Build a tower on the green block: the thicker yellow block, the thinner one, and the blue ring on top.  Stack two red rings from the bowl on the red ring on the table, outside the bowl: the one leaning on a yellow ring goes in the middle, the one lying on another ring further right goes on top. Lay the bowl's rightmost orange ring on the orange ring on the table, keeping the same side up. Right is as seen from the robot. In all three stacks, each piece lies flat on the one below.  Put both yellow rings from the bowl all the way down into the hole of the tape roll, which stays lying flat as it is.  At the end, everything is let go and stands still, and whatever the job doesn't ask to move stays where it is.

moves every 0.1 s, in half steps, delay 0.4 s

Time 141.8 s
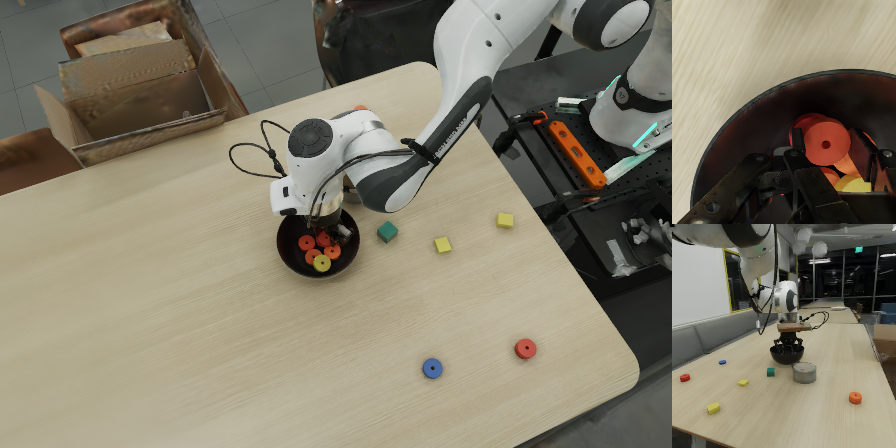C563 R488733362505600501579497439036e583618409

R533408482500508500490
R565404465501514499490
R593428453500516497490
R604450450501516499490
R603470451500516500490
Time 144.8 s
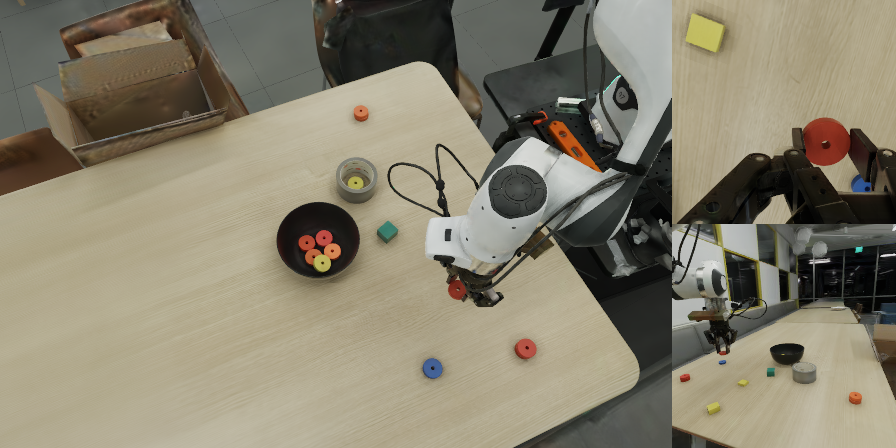C563 R550714326502600500557499418036e613581400

R552486450499512504490
R552484450499512504490
R560486444499512504490
R544486453499510504490
R548488452499510504490
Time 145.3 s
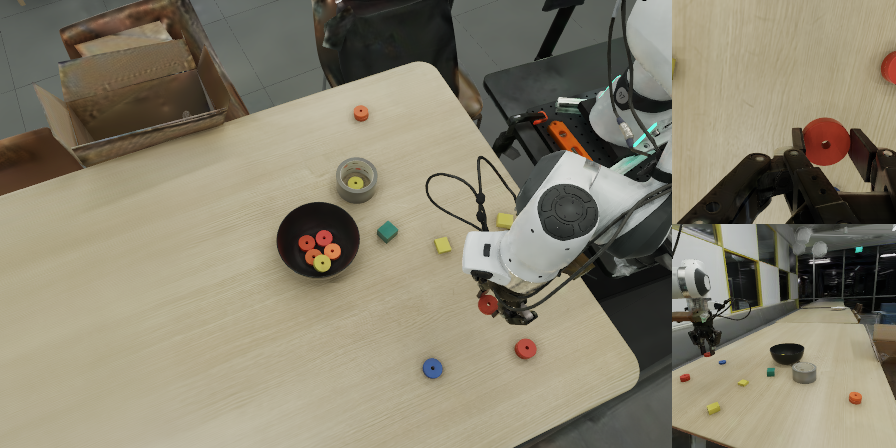C563 R563713318501600500552499414036e618579397

R545488452499512504490
R545488452497512506490
R533488459497510506490
R524500465499508504490
R513508471499508504490
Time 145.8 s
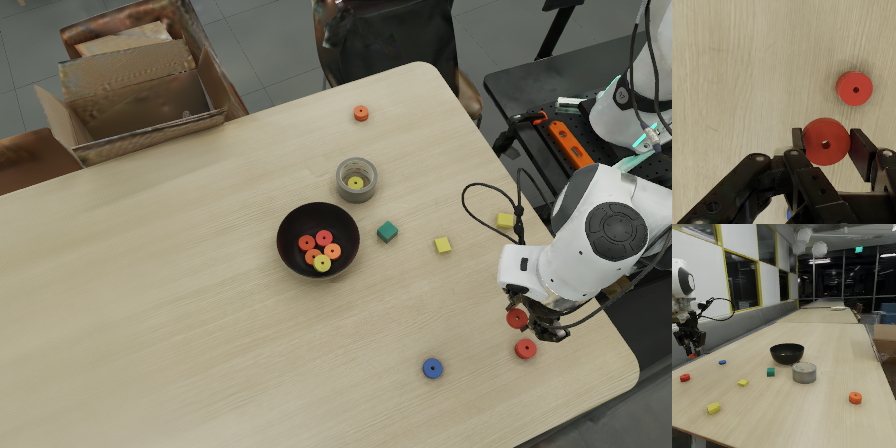C563 R574712311501600500547500412036e623578395

R507514471500508506490
R505516472499508504490
R502516472499506504490
R495520473
R488524475
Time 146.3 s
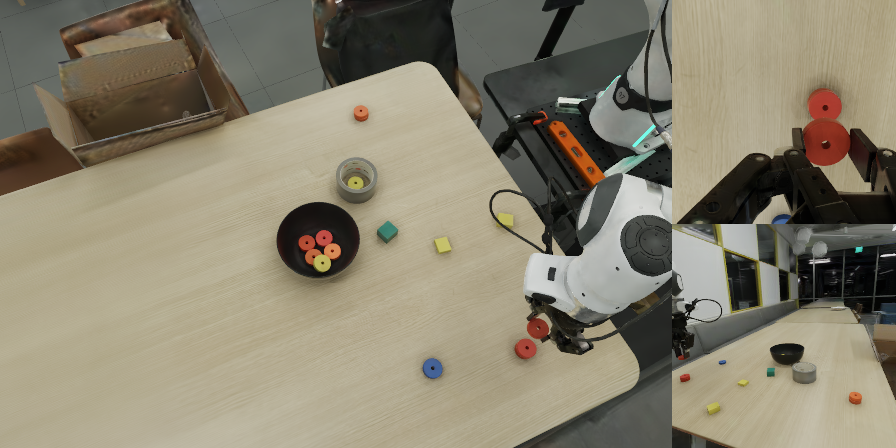C563 R583712307500600500541500409036e626577393

R485526475
R484528477
R485524475
R485518475
R485512475
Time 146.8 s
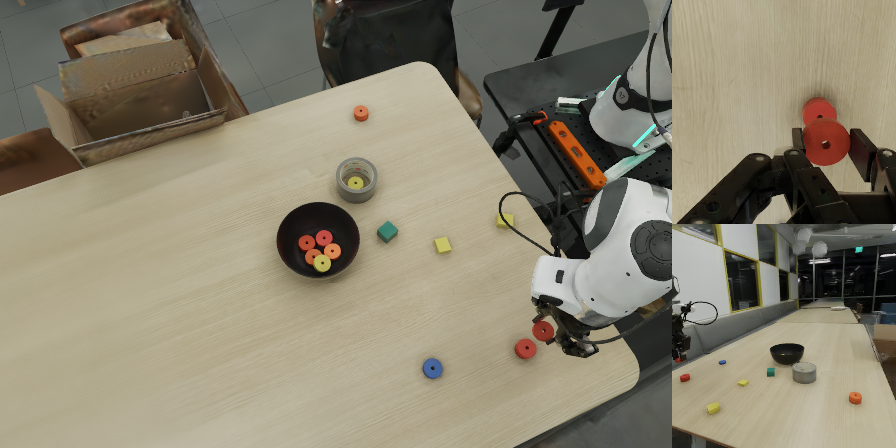C563 R586714306500600500539500408036e626578392

R483508474
R483506474
R486506474
R488506478
R492506485
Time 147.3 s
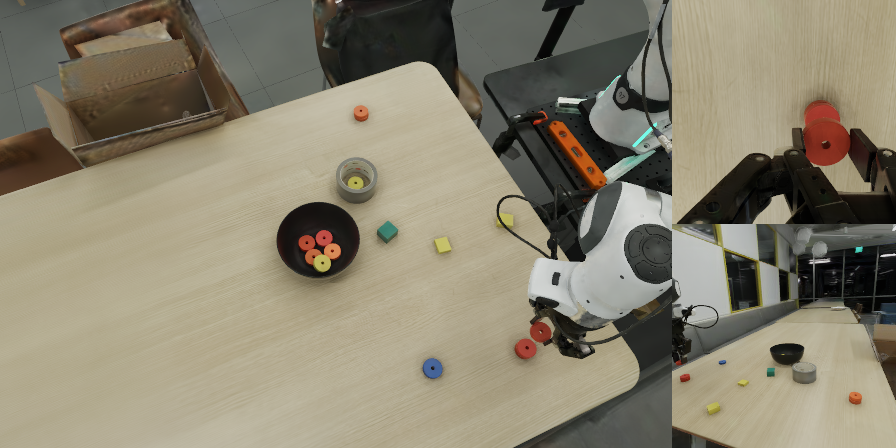C563 R586717307500600500539500408036e625579391

R494504495
hold
hold
R502496504
R503496506
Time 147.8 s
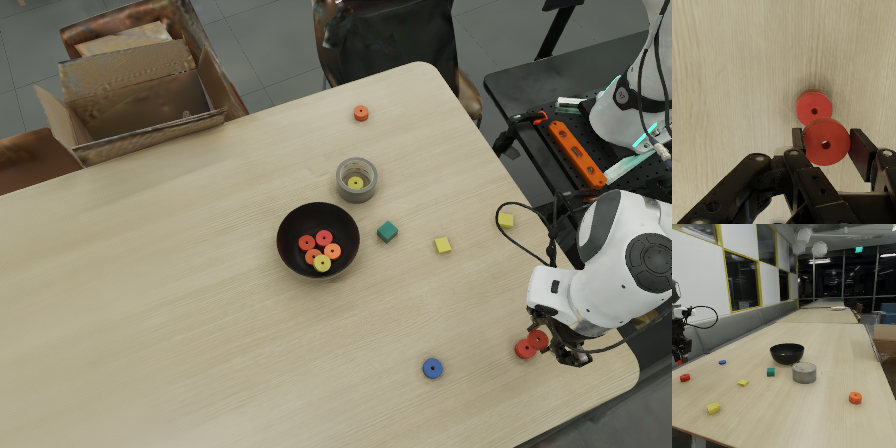C563 R584718303498600499538500408036e625580389

R503496506
R503496506
R503496506
R503496506
R503496506
R503496506
R504510504
R507526504
R507540504
R509552503
R506548497
R503546491
R498542490
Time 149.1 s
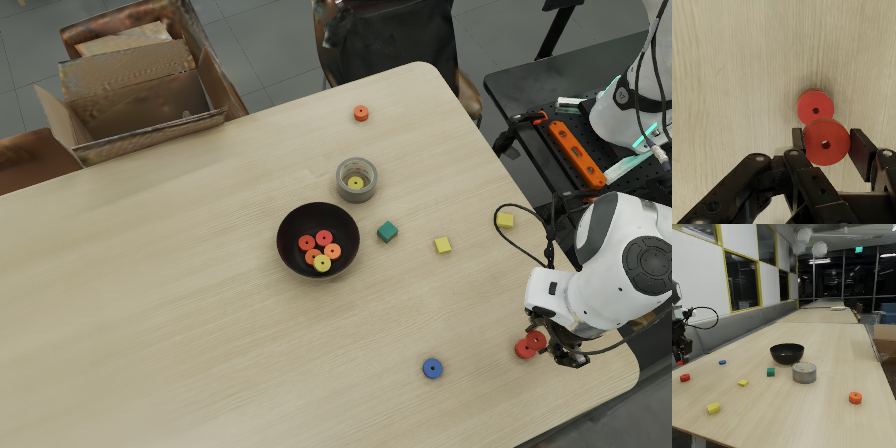C563 R584719303498600500539501408036e624581388

R497538489493502502490
R497534489494502503490
R497528489
R497528492
R498528490
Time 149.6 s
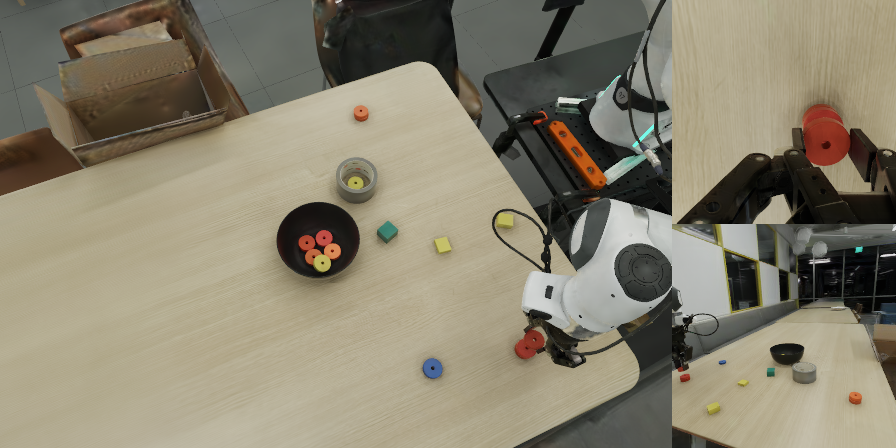C563 R585725305499600501539501408036e623584386

R495524490
R495524490
R497524489
R497520489
R497518489
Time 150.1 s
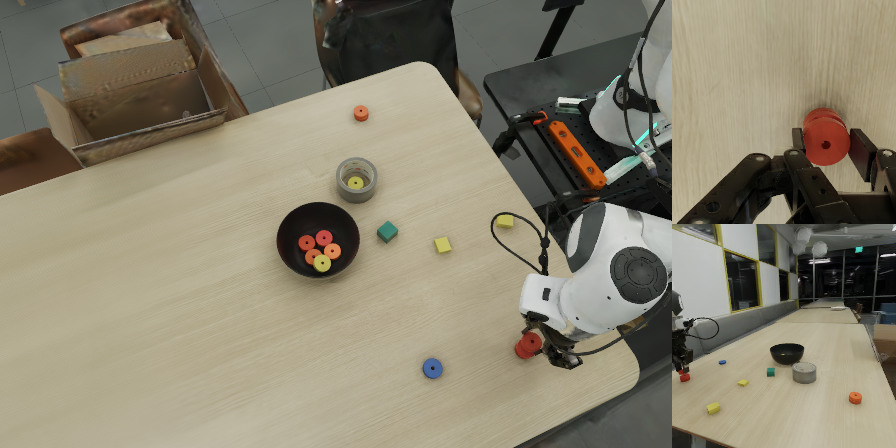C563 R585728305499600501539501408036e622585385

R495516487
R495514487
R495514487
R495512490
R497510492
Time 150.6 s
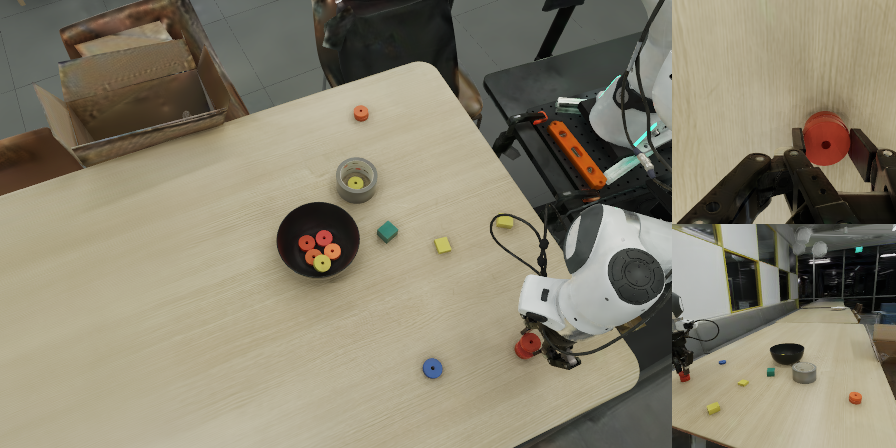C563 R585729305499600501539501408036e621586384

R497504494
R496500496
R497498497
hold
hold
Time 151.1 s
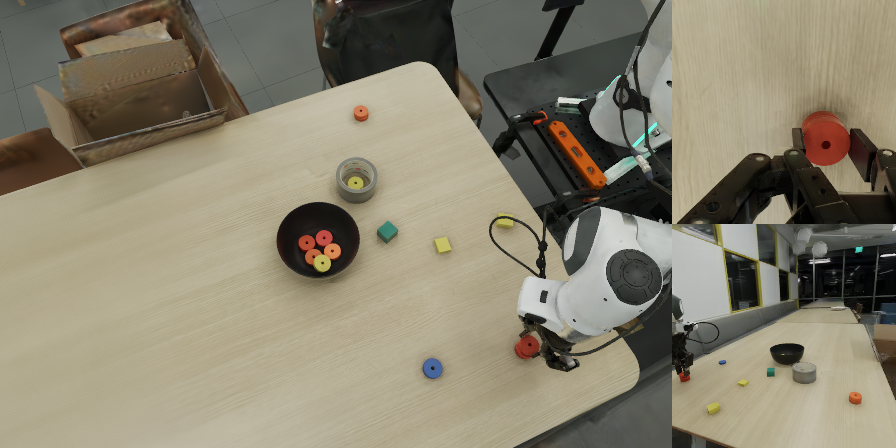C563 R585731304498600499538500408036e621587383

hold
hold
R501500501501500499521
R501500501501500499521
R501500501501500499521
R501500501501500499515
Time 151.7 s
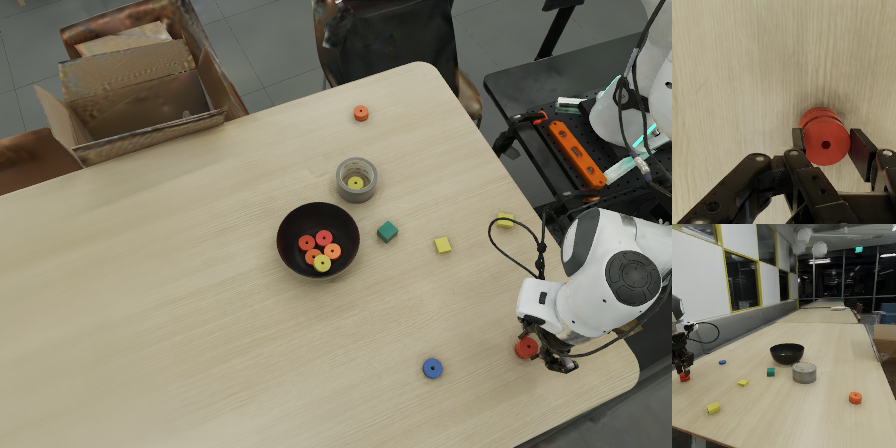C563 R585731303498600499538500408036e621587383

R501500501501500499506
hold
hold
hold
hold
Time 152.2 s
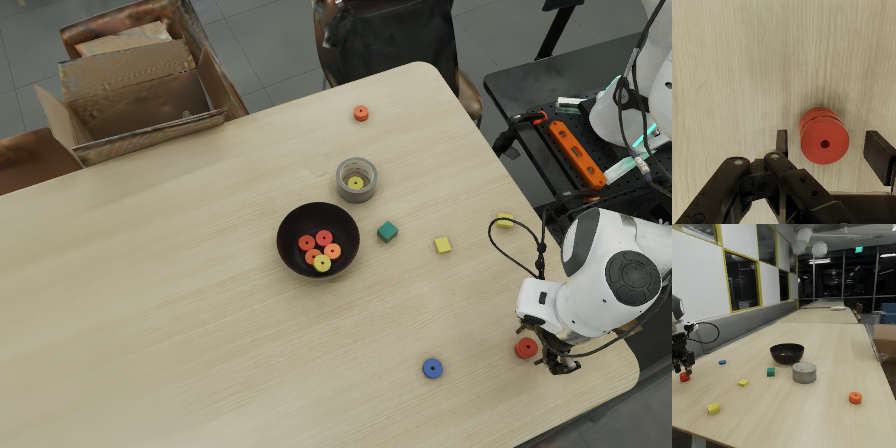C563 R585731303498600499538500408057e621587383

hold
hold
hold
R503488500
R501476501
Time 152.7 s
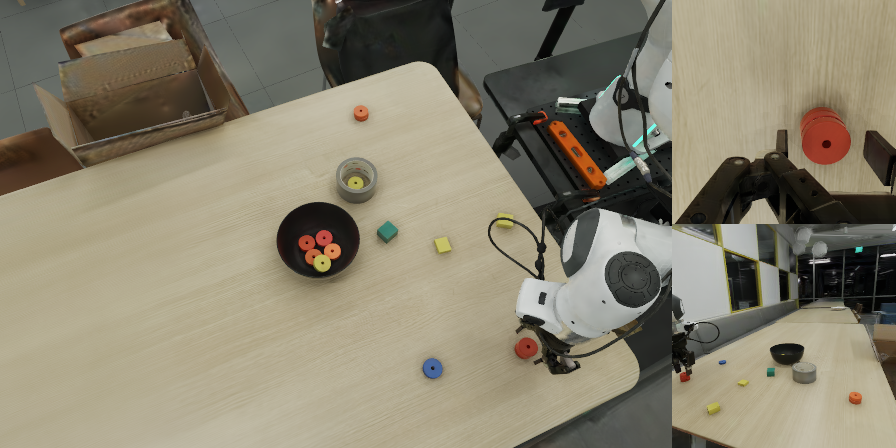C563 R584731303498600499538500407057e621587383

R489452506499510499500
R476432514497520497500
R451432529497528497486
R431442542499530499486
R420458551499528499489
R439476542499522499500
R438482540499520499500
R436484539499522499500
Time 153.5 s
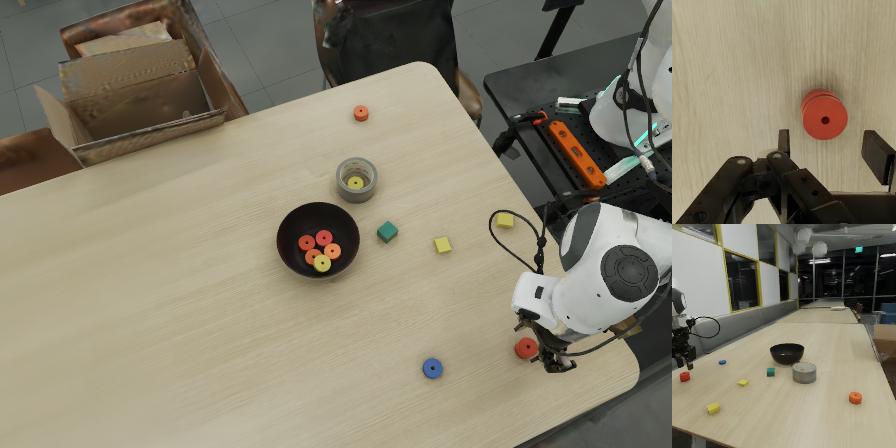C563 R580725304499600499531499405049e621585385

R425482542499524499500
R438484535499520499500
R432484535499520499500
R429486535499520499500
R421486538499522499500
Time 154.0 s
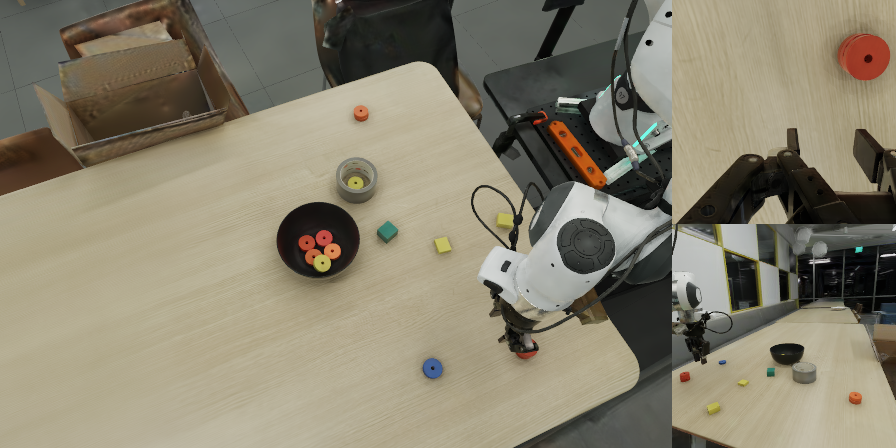C563 R567722311499600498517498401043e618584390

R435490532499518499500
R430494531499520499500
R428496531497520497500
R416494534497522497500
R430496528497518497500
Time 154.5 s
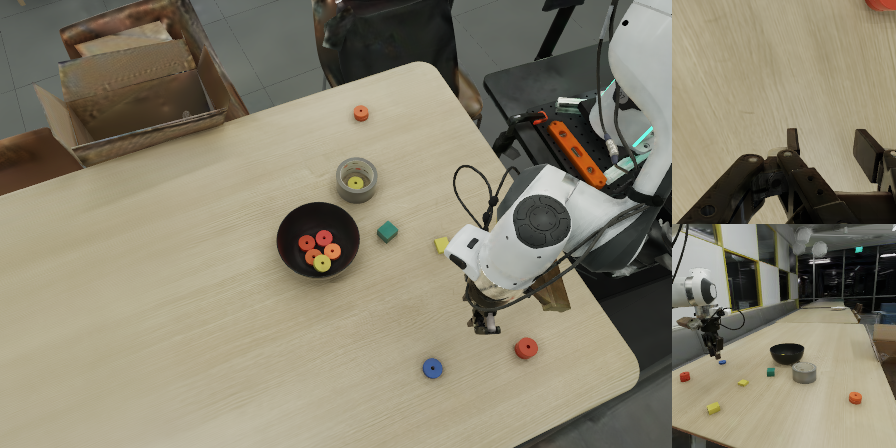C563 R554719317499600498504498400043e615584392

R428496531499520499500
R425496531499520499500
R416494534497522497500
R432496526499520499500
R426496530499520499500
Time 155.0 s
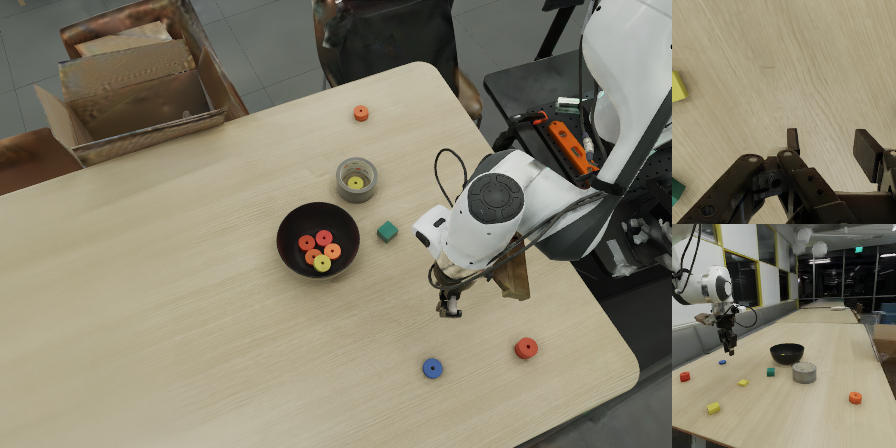C563 R541718324500600497492497400043e611586395

R423496530499522499500
R413494531497524497500
R427496525497520497500
R425496528497522500500
R420498530497522500500
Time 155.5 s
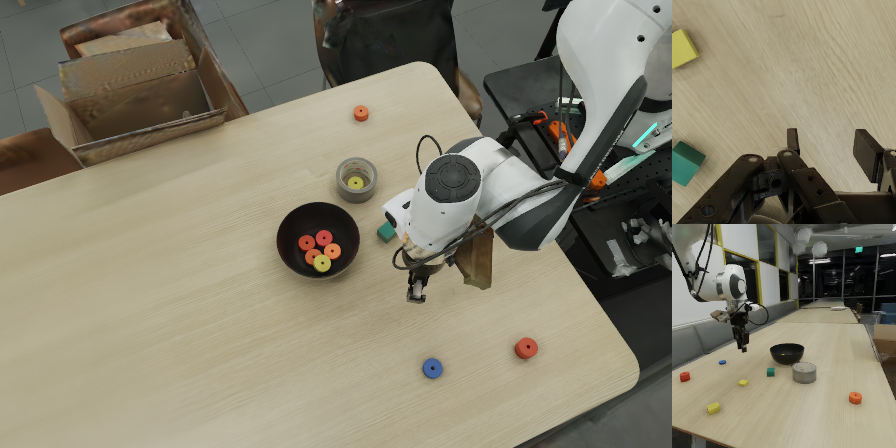C563 R528716330500600496481496402043e607589396

R412496533497526500500
R427496525499520499500
R423496527499522499500
R419496528497524500500
R409496533496526499500
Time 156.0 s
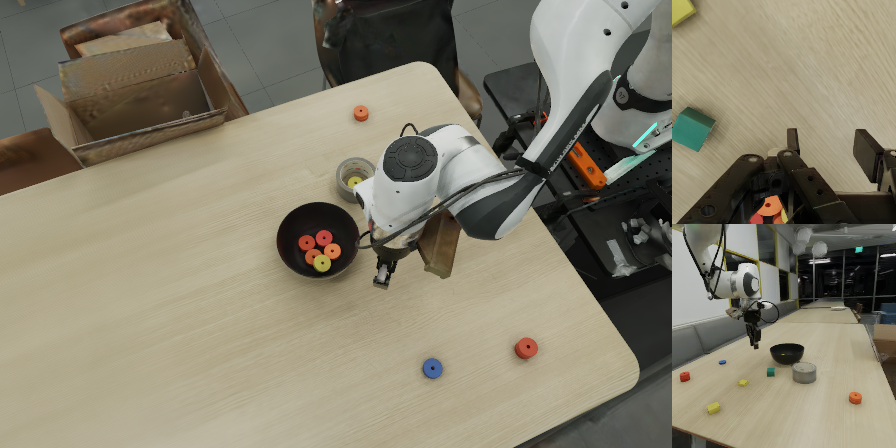C563 R515715336500600495469496405043e603593397

R426498527497520500500
R422498528497522500500
R424498525497524500500
R426496524497526500500
R440498518497520500500
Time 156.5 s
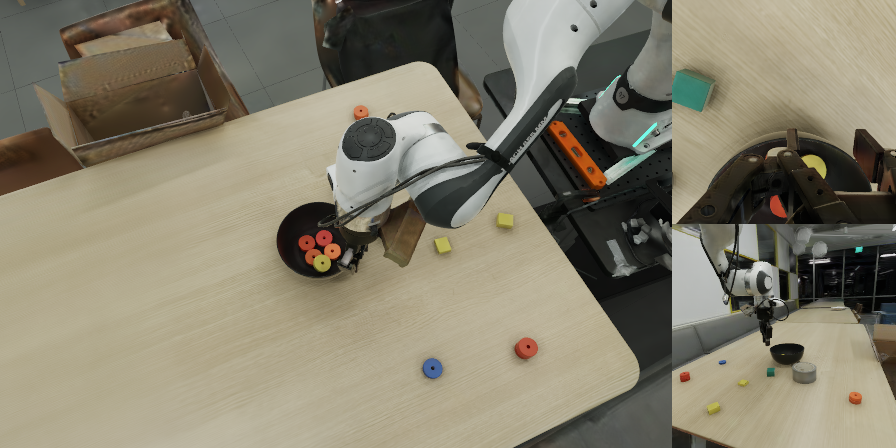C563 R502713342500600494457495410043e598598398

R450510513497518500500
R459520509497518500500
R463524507497518500500
R468524508497516500500
R473518508499512501500
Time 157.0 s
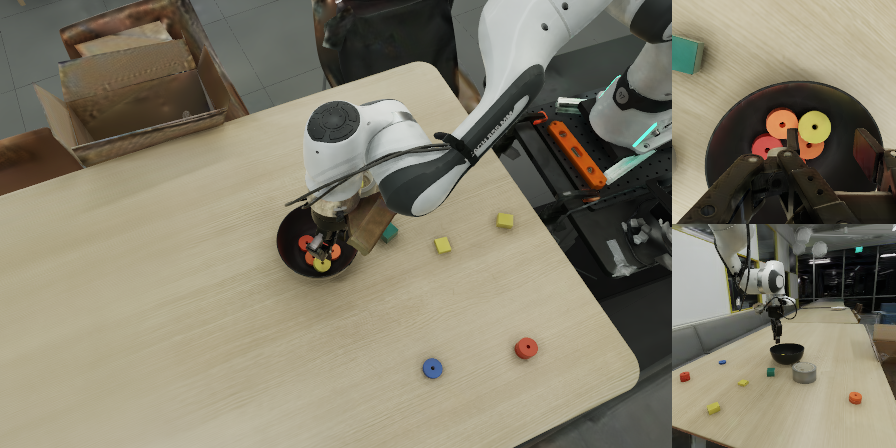C563 R491713347500600493446494416043e593605399

R479514505500508500500
R483514503
R487514502
R489518503
R490514505
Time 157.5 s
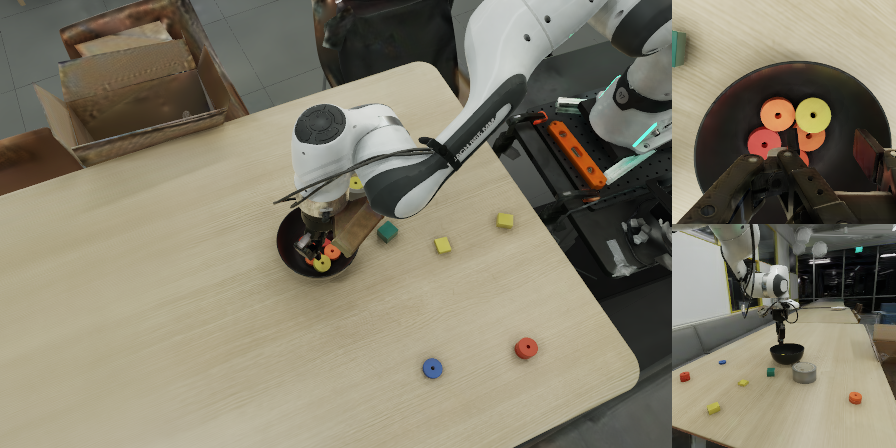C563 R486717348500600493440494420043e590610399

R489508503
R489502503
R489500503
R489498503
R490498505
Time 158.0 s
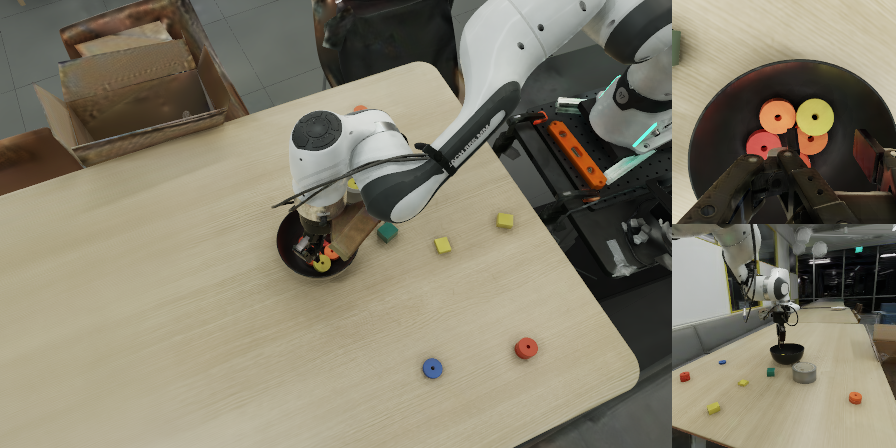C563 R486720348500600493440495420043e589613399

R492500503
R494500503
hold
hold
hold
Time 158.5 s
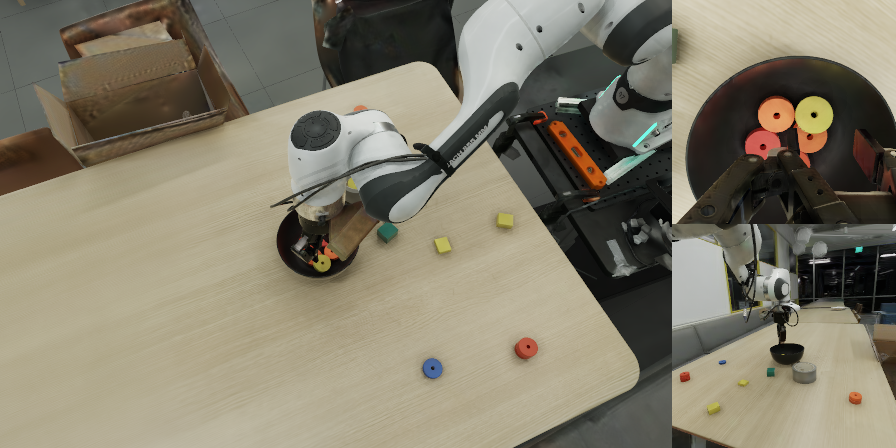C563 R485720348500600493439494421043e589613399

hold
R500514497
R500526497
R500538494
R500544494499498501500
R498544493
R498540493
R497530494
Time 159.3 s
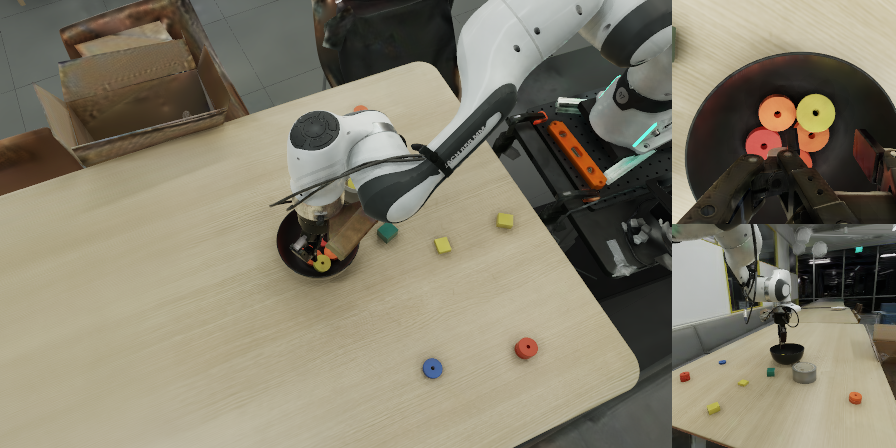C563 R485722349500600493438494421043e589614399

R497522494
R498518493
R498512493
R498506493
R498504493
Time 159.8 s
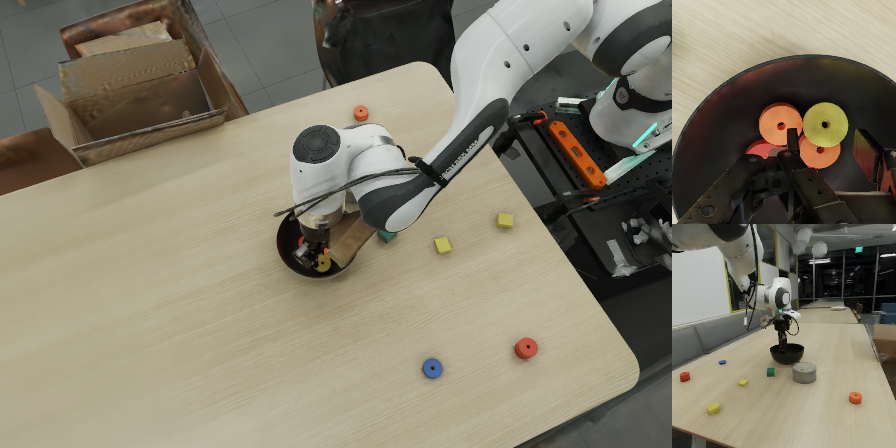C563 R485729349500600493438494422043e588618398

R498500493
R498500493
R500504494
R500510494
R501514496
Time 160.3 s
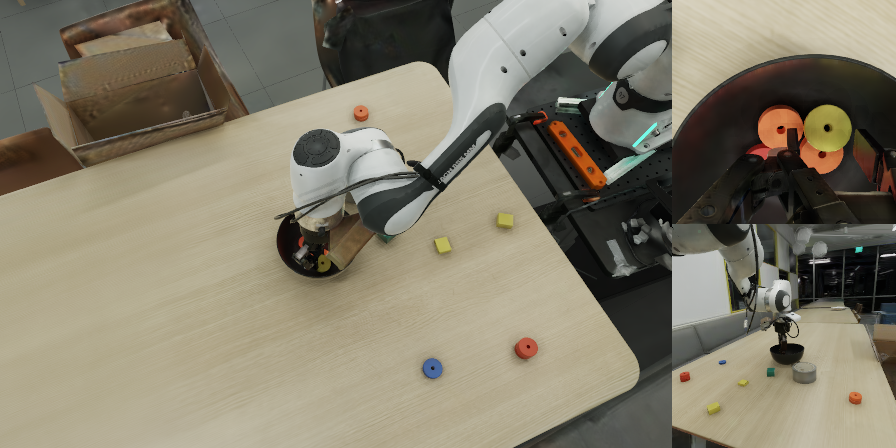C563 R485731349500600493438494422043e587620398

R500516497
R500512497
R500508497
hold
hold
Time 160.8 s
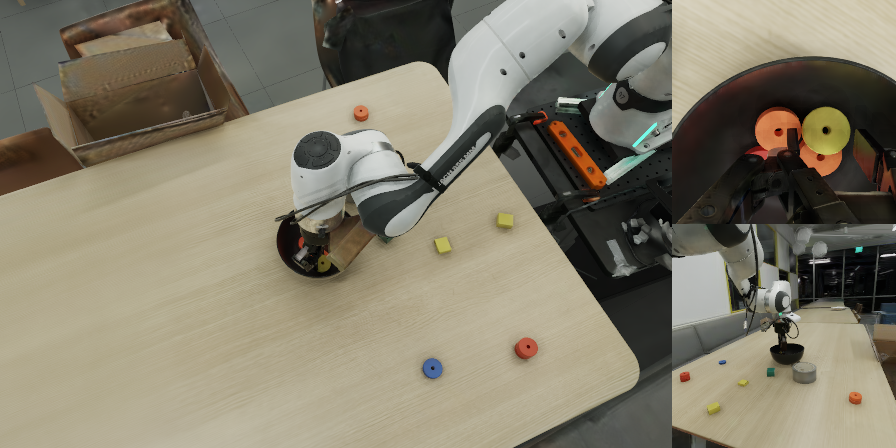C563 R485732349499600493438494422043e587620398

hold
hold
R500500497499496499460
R501500499499498499460
R500500500500498500460
R501500501500498500465
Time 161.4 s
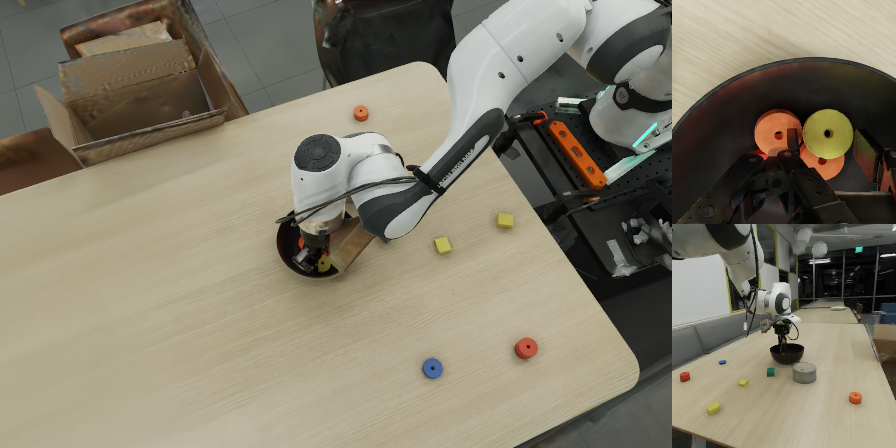C563 R485734349499600492438494422043e587621398

R501500501500498500465
R501500501500500500465
hold
hold
hold
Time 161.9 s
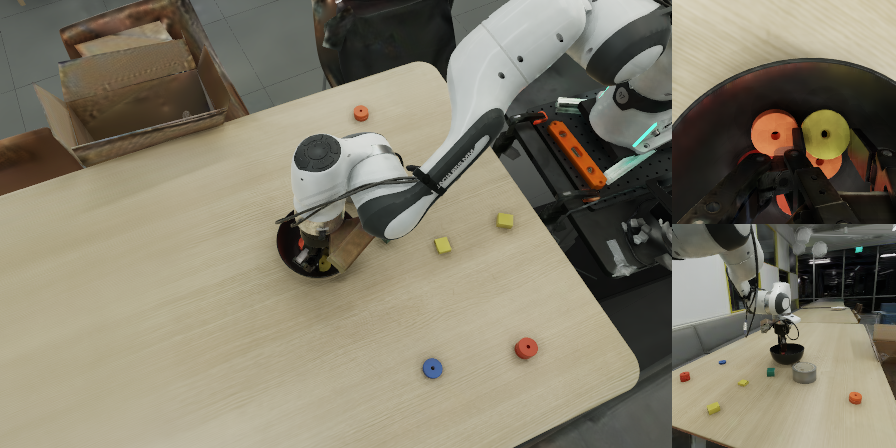C563 R485733348499600492439493421035e587621398

hold
R501488501
R501476501
R501448501500500497490
R501420501
R512396528500496494490
R527382556500492492490
R543404583501490490490
R557430600502490489490
R567456607501490487490
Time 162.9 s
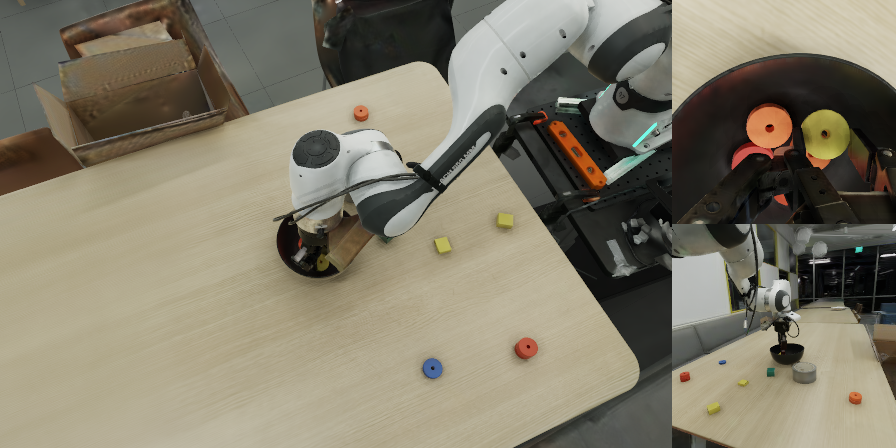C563 R483729347498600492440492421035e587619398

R565474577501494490490
R564478576501494490490
R562478577501494493490
R562478586500492494490
R551478569498494496490
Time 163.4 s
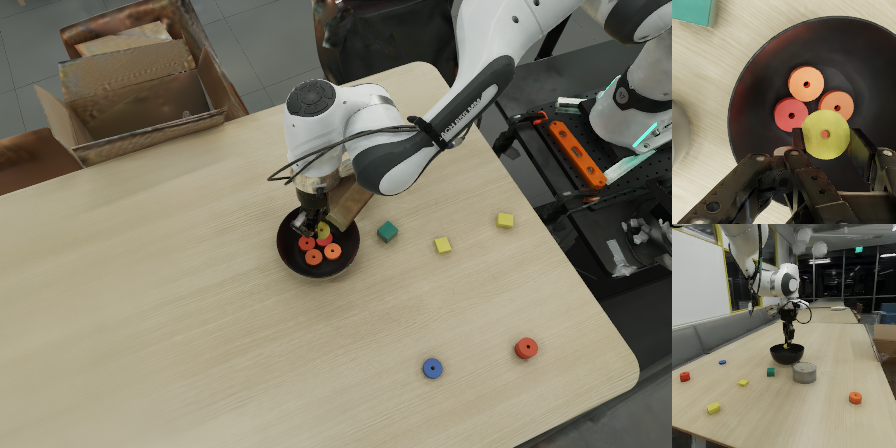C563 R485716361501600492444494418035e590607404

R552478576498494496490
R552478579498494496490
R557480589500492494490
R548480569500494497490
R549480570500494497490
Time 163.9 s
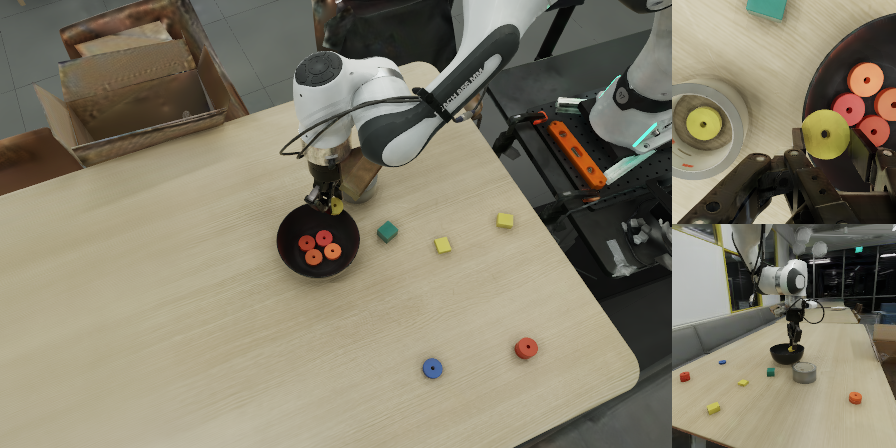C563 R491715374506600493447497416035e592599410

R546482568500494497490
R548482569498494496490
R540484557
R534494545500496497490
R531502534
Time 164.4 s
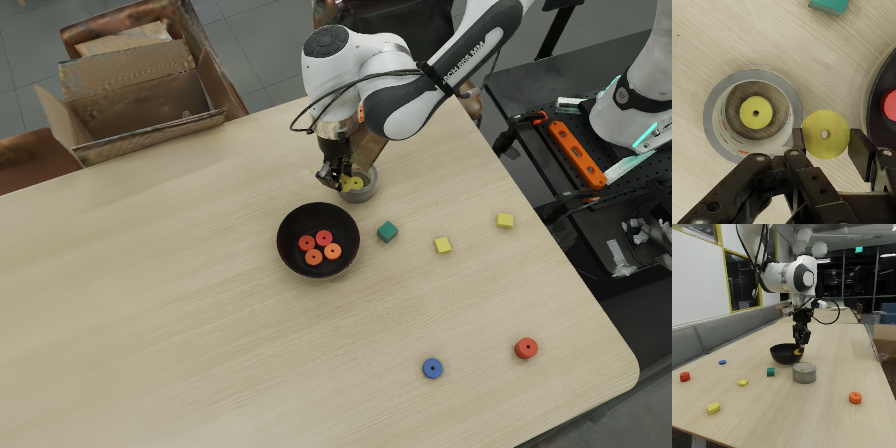C563 R497715387509599493450498413035e595593415

R528508529500496500490
R525508526
R521504525500496500490
R518502519
R515502514
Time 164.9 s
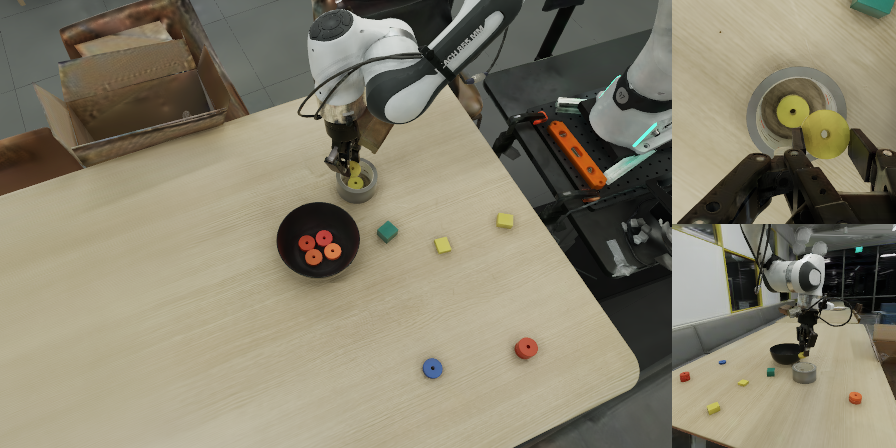C563 R501715395512599493452499412035e596590418

R510506510
R509510508
R509510508
R507508507
R504504507
